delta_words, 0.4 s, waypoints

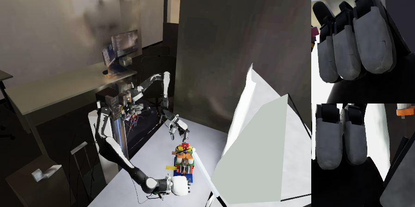R 118 934 648, 9 50 86, -99 -5 13, 64, tips 31 119 77, 34 29 83, 22 77 10, 38 76 -3, 52 74 -17. L 174 971 1038, -18 52 -83, 98 15 -12, 65, tips 30 -114 77, 31 -23 80, 21 -71 12, 35 -70 -1, 51 -70 -13. Camera 1092, 0 53 85, 100 0 0

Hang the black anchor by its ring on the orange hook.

done
